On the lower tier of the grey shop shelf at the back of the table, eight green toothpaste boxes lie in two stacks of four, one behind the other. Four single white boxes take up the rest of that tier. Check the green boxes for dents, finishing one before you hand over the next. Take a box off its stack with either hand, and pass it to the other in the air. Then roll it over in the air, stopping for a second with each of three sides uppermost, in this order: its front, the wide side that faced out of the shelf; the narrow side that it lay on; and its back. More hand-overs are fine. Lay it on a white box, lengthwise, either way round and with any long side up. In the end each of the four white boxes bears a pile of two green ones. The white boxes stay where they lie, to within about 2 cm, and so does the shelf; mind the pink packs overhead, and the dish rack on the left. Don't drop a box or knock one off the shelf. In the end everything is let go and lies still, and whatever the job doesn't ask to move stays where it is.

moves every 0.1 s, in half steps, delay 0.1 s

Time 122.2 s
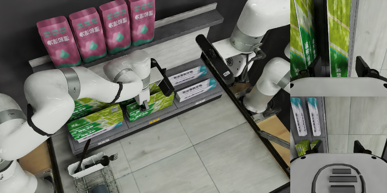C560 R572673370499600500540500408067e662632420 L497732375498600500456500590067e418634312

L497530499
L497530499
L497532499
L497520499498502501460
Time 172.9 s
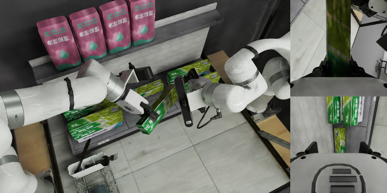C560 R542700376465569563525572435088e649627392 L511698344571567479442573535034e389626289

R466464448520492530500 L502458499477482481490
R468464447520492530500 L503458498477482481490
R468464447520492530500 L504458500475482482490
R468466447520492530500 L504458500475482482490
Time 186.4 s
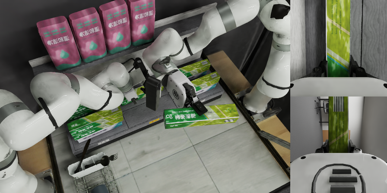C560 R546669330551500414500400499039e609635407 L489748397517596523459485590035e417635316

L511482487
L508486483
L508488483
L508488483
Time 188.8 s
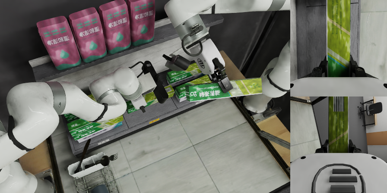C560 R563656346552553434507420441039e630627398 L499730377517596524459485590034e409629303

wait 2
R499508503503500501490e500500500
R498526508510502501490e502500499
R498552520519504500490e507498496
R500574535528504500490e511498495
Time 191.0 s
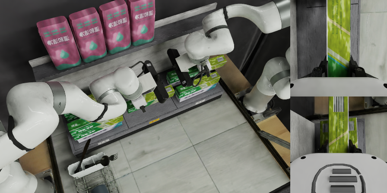C560 R569717416531588536539523411039e649627401 L499729377517596524459485590034e409629303

hold
hold
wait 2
R492502510
R484506517
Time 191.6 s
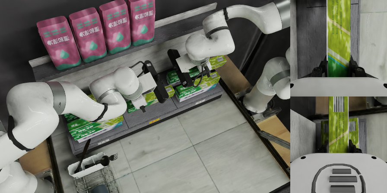C560 R568717417531588537539523411039e648627401 L499729377517596524459485590034e409629303

R482508520
R482508520
R482506520
R482506520
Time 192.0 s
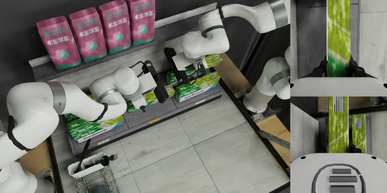C560 R565719421531588536539523411039e644626401 L499729377517596524459485590034e409629303

R479508520
R480508521
R482510520
R483514518
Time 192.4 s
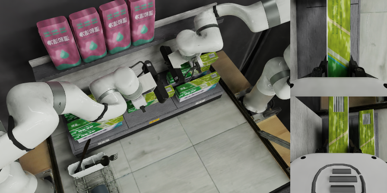C560 R561720425531588536539523411039e641626400 L499729377517596524459485590034e409629303

R490518511
R495520508
R499520505
R502518503
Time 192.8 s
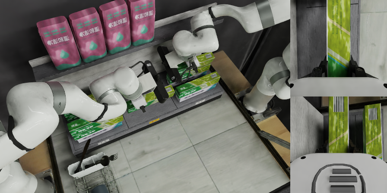C560 R559724427531588536539523411039e637627400 L499729377517596524459485590034e409629303

R503512501
R502508499
R500504500499500498535
R501502502499500498535
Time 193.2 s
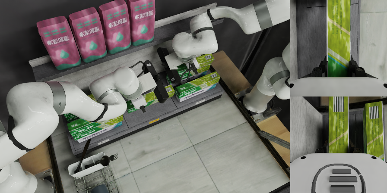C560 R559726427531588536539523411042e637627400 L499729377517596524459485590034e409629303

R499500503500500500527
R500500500500500500509
hold
hold
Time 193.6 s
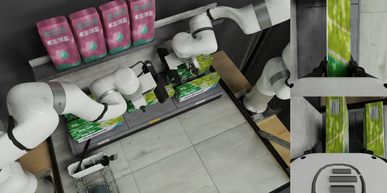C560 R559726427531588536539523411072e637627400 L499729377517596524459485590034e409629303

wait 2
R502482496 L502486496
R503466493 L506470491
R502450468 L518454472498496497490
R509444445 L527450456493494492490
R505464450 L524466459486490488490
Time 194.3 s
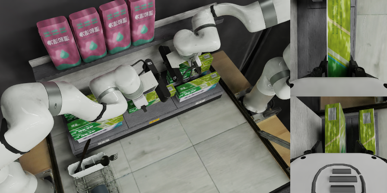C560 R561719423533587536538522410072e639626400 L501723373517596522456488589034e407628301

R502486468 L515486475482484485490
R505496474 L506498482479480485490
R504496472 L506498482476478484490
R501494474506498510517 L506496482475478482490
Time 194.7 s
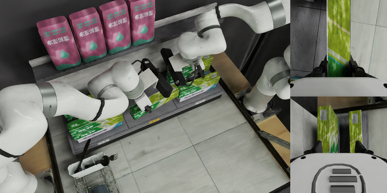C560 R562715415532588536539523411072e643626400 L505720367527596510445506583034e405628300

R498492473511496522517 L507494481475478482490
R489480460512492528512 L509478476476478484490
R482470450514490531500 L510466470476478484490
R468456435515488533500 L512446474475478482490
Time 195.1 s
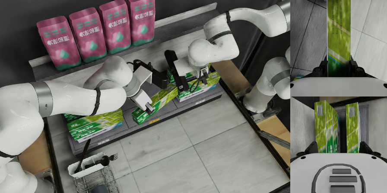C560 R560712409516588544536536414088e649627400 L507717361538592498434529570034e403627298

R462450425515490533500 L510438478475478482490
R454444420516490535500 L510430482477478481490
R452444421516490535500 L508430479477478481490
R453446419515488533500 L509432480477478481490
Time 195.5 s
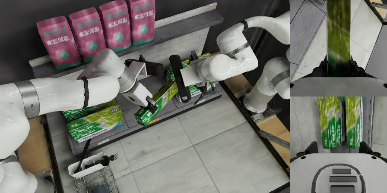C560 R550700392488582556528557423088e653627399 L510702355553584487429552548034e397627294

R455446418515488533500 L509434480475478482490
R455446418516490535500 L510434478475478482490
R455446418515490533500 L510432478477478481490
R455448418515490533500 L509434476475480482490
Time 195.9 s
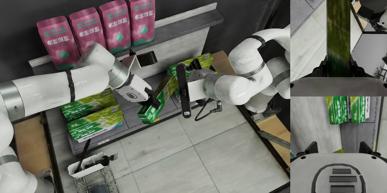C560 R540688376464568564516572432088e648627396 L513688350567572482432569524034e392626290

R455446418515490533500 L509436476475480482490
R455448415514490531500 L510434478475478482490
R455448415515490533500 L509434476476478484490
R470466439515490533500 L506454482478478483490
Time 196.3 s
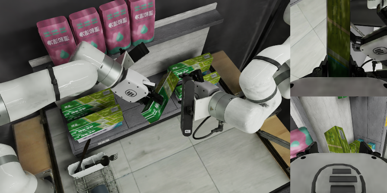C560 R530676361445548569499582443088e640627392 L515674345578560482439579499034e386627286

R483486461514490531500 L504474488477480481490
R490494476516490530485 L501486490473480483490
R489500474516490530485 L500484493473478483490
R489502474517492532488 L502482492476480484490
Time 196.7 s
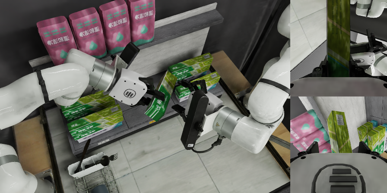C560 R527672355433527569483585450081e635627389 L516669344587546485451584477034e382628284

R489504474517492532500 L504482488480482486490
R493502481515492524500 L510482485485488490490
R498498489511494519500 L512486481491494494490
R499496494507496512500 L510492489495496496490
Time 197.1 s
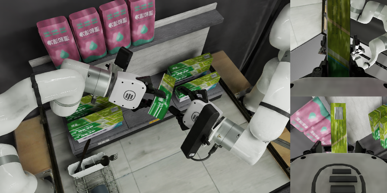C560 R525671351425502566465584458073e631628387 L518664341593535490464584460034e379628282

R500490496 L520484479
R499474498 L533472470
R500470500 L536470467
R500476500 L527478474
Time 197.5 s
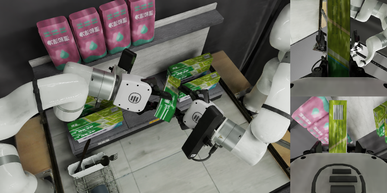C560 R525667350424500565465584459073e631628387 L523659336593535491465584459034e379628282

R500488500498500501460 L513490487
R500496500498500501460 L506498494
R500498500500500500463
R500498500500500500482
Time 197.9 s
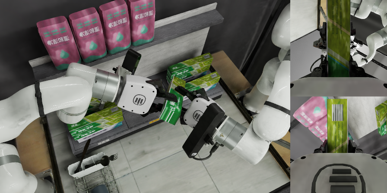C560 R525666350425500566465584459039e632628387 L525658335593535490464584459034e380628282

R500500500500500500488
R500500500500500500488
R500500500500500500488
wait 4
L500500500500500500540
L498500501500500500540
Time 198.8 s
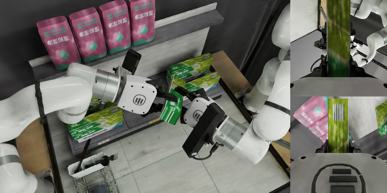C560 R525666350424500566465584459039e632628387 L525658335593535490465584459042e380628282

L488496503500500500539
L478492502501500502520
L473490505500498500508
L472490503
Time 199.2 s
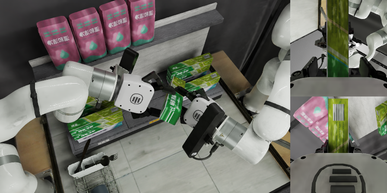C560 R525666350424500566465584459039e632628387 L521656335593535491464584460081e378629281

L471492506
L471492506
L473492505
L474492504
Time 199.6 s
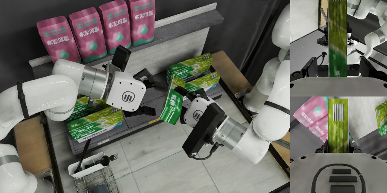C560 R525666350424500566465584459039e632628387 L516655335593535491465584459081e374630278

R500500500513500490490 L478494502502502503492
R500500500525500480490 L482498501505506504492
R500500500540500466490 L484496500509510506494
R500500500552500454490 L483496503511514510500
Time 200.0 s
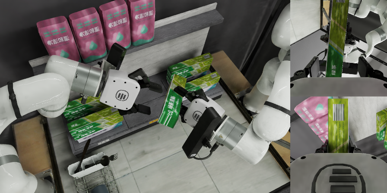C560 R525666350425500566476593472039e632628387 L512654335592538488461584463074e372631277

R500500500541500463490 L483492503512516509500
R500500500529500475490 L484494505513516511500
R499500498515500486490 L484494505513518513500
L484494505514518512500
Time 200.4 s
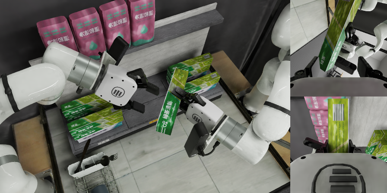C560 R525666350425500566500600500039e632628387 L508653334585549479448583479073e373630278

L485492507513516511500
L485492502513516511500
L486494504513518511500
L485494502514518512500
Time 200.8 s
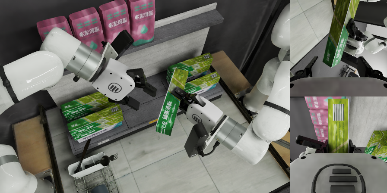C560 R525666350425500566500600500039e632628387 L505652334577558474439579496073e376629280

L486494504514516512500
L486492504513518511500
L486494504513518511500
L486494504514518512500
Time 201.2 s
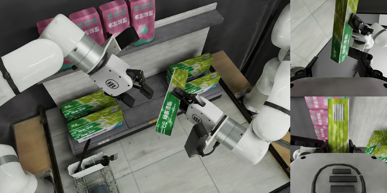C560 R525666350425500566500600500039e632628387 L502652334569567471433574511073e379628282

L487492501513516511500
L488492503512514509500
L491496501510512508500
L498498501506508506500
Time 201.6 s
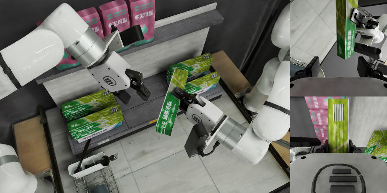C560 R525666350425500566500600500039e632628387 L499651334559575470430566526073e382627285

R509508504495502491490 L497498502505506504494
R520514506487506482490 L492498502505506504494
R523508507482508478490 L491496501507510508495
R522508505479510473490 L491496501511514510500
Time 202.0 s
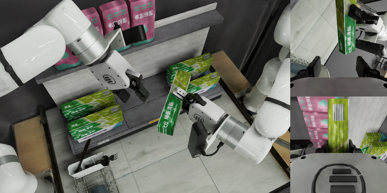C560 R528669351428515568513599492039e634628388 L497651334553579470429561534068e385627287

R521508508479510473490 L494494501513516511500
R520506509479510473490 L493494500513518511500
R521508508481510472490 L493496500513518511500
R520508506479510473490 L491496501513518511500
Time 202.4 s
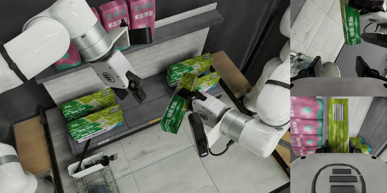C560 R533673352440541569534591476039e636627390 L495650334543586472429551549067e389626289

R520510506479510473490 L493494500514518512500
R520508509479512473490 L494494501514518512500
R520510509478512471490 L495494499513518511500
R519510507478510471490 L493496500513518511500
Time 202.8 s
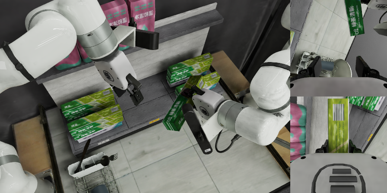C560 R539676353457563564551576459039e636627390 L493649334531592476433539563067e393626292

R520510509481510472490 L493494500514518512500
R521510508481512472490 L495494499513518513500
R519510507481512472490 L495494499512518512500
R516510507483510475490 L496496500512516509500
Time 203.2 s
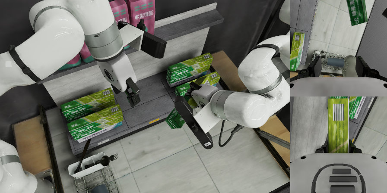C560 R544679355478580556562556445039e634627390 L491648334519597482439526575067e397626294

R510506505488506484490 L497498499509510506500
R510506505489506486490 L496498498507510508500
R513508506487508482490 L496498500510512508500
R511508507487508482490 L497498499509512506500
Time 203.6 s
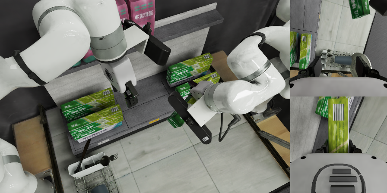C560 R547681355490586550566543438039e633627391 L490648335513598487444518581067e400627295

R505504504492504491490 L498498497505506504500
R507500503494504490490 L495498499505506504500
R514498503491504485490 L491496501506510506500
R509498506489506486490 L493494500506510506500
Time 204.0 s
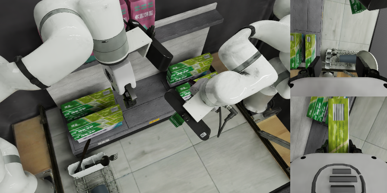C560 R549682356501590544568531433039e631628391 L489647334509599491449512585067e401627295

R508498505490506487490 L495494499506508506500
R518488506488508479490 L483486499510510508500
R527478509482510474490 L471480499511514510500
R514482508481510476490 L482482497509512506500
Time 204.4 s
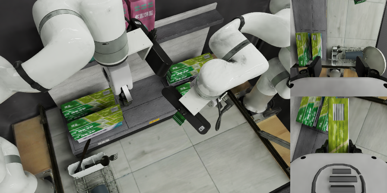C560 R554681357517592535568514428039e628628391 L485645335503600497455504589067e403627296

R503490505485508479490 L493492500507508503500
R498498501493504488490
R496498500
hold
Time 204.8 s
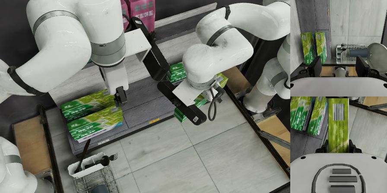C560 R555679358529592526565500424039e624629391 L484643334500600500460500592067e403627296

hold
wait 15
R497498490490504495490
R493496481479506492490
R486494481472510489490
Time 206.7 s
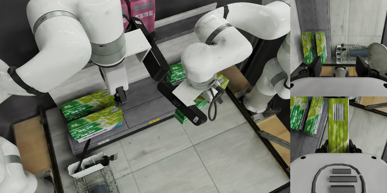C560 R555678355533593518564492423039e622630391 L484643334500600500460500592067e403627296

R488492479468512486490
R486494481468512486490
R487492482468512486490
R489494481467512485490
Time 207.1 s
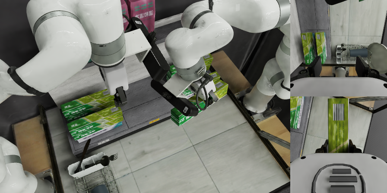C560 R553677350542590495556469423039e619630393 L484643334500600500460500592067e403627296

R487494482467512485490
R489494481467512485490
R489494481467512485490
R489496481468512486490
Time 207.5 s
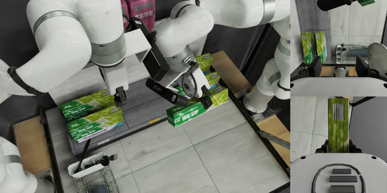C560 R551675344551579466544442432039e615632395 L484643334500600500460500592067e403627296

R490498480468512486490
R491496482467510485490
R490498483468510482490
R489498481469512484490
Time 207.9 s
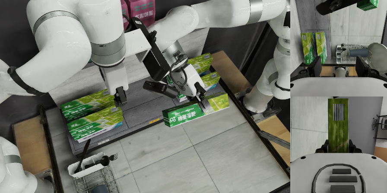C560 R549673339556561444532422446039e613632397 L484643334500600500460500592067e403627296

R490496480467512485490
R493496481467512485490
R491500482469510484490
R495502491482506490490
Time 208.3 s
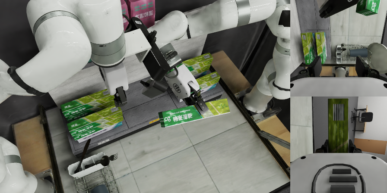C560 R547671334556539427519408465039e612633399 L484643334500600500460500592067e403627296

R495502491485506490490
R493492485478508490490
R495498489479506489490
R495500489482506490490
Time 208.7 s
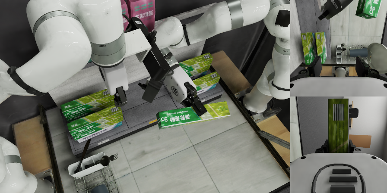C560 R546670332555527421512404476039e610634400 L484643334500600500460500592067e403627296

R495498489480506491490
R497500490483506492490
R497500490486506492490
R498498492481506493490
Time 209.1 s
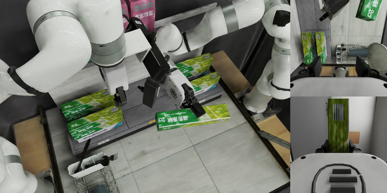C560 R544669329552511415505401490039e609634401 L484643334500600500460500592067e403627296

R498500497478506490490
R500504500488504491490
R501504502
hold
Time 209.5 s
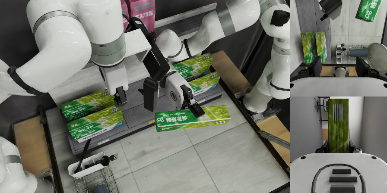C560 R544669329550500413500400500039e609634401 L484643334500600500460500592067e403627296

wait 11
R507492512511498503490
R516484526523494503490
R510484520526494505490
R502494508525494506490
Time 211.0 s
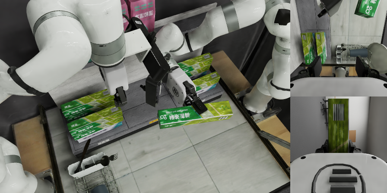C560 R546668332552510415500401488039e611633401 L484643334500600500460500592067e403627296

R500496500514496503490
R497496499
hold
hold
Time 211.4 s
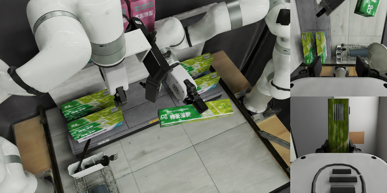C560 R547667332554518418503402480039e612633400 L484643334500600500460500592067e403627296

hold
R503506501503500501490e504498500
R507522508511500503490e511496498
R516542518519500505490e520492497
R525562529528500504490e528488497
R531578544536500506490e537486496
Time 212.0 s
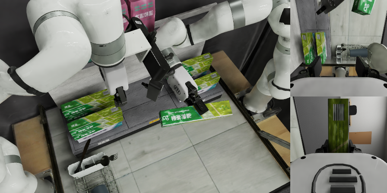C560 R549676336553532421505406466039e615632400 L484643334500600500460500592067e403627296

R537588557543500509490e545484496
R540594574547498509490e549484496
R545596590551496511490e551486492
R544592604554494512490e556486492
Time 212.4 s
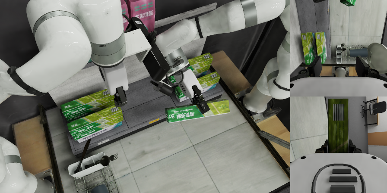C560 R557697352551562440513425435039e625629399 L484643334500600500460500592067e403627296

R545582616555492513490e559488492
R542574622553490514490e558492491
R540560623550488514490e559494490
R537548623548486513490e557496489
